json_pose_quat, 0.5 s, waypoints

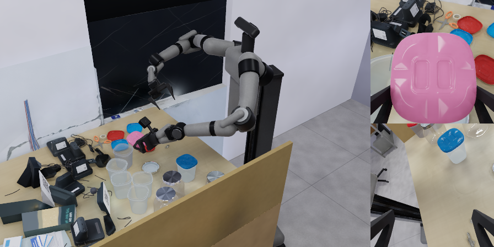R 347 -144 262, -26 80 -54, 88 -3 -48, 89. L 534 49 194, 50 -67 -55, -81 -58 -2, 88. Camera 846 1494 1302, -29 -77 -56, -94 35 0
{"right": {"position": [0.347, -0.144, 0.262], "rotation": [0.456, -0.701, -0.525, -0.156], "gripper": 0.089}, "left": {"position": [0.534, 0.049, 0.194], "rotation": [0.208, 0.780, -0.406, 0.428], "gripper": 0.088}}

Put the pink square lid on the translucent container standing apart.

{"right": {"position": [0.333, -0.168, 0.239], "rotation": [0.248, -0.737, -0.622, -0.087], "gripper": 0.090}, "left": {"position": [0.589, 0.043, 0.148], "rotation": [0.118, 0.882, -0.340, 0.305], "gripper": 0.077}}
